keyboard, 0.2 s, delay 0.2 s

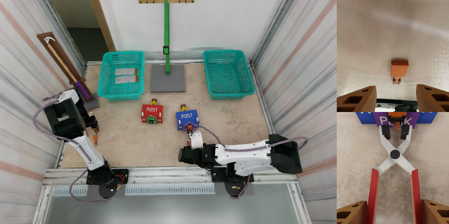R 116 902 301, -10 81 58, 98 0 17, 52. L -421 907 385, 14 90 -42, 95 0 32, 38. Camera 950, -1 87 49, 100 1 0

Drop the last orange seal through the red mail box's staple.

R> x1
